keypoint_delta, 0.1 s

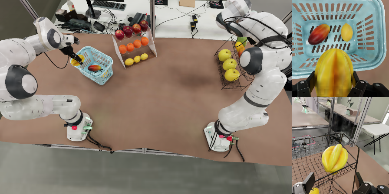R 753 683 720, 64 46 -61, -60 -20 -78, 79. L -505 851 711, 19 98 0, 79 -15 -59, 71. Camera 1112, 1 90 44, 100 -1 0

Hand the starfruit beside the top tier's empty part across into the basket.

R515498499506497507501499498 L503503490465507521529494474
